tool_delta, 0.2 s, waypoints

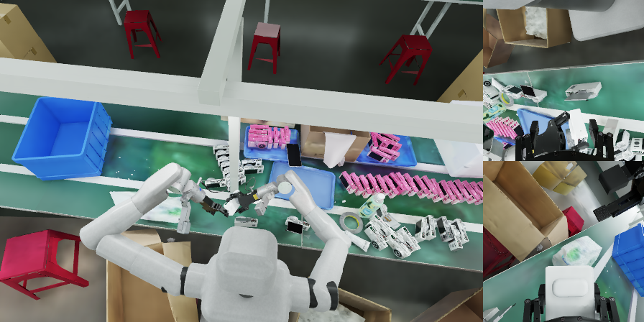R -20 1121 490, -89 40 -23, -46 -71 53, 60. L -74 1032 416, 51 85 -14, -79 53 31, 68. Camera 1350, 1 84 55, 100 -2 0

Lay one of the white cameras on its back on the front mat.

R471502518502501531459 L502499495500499500501
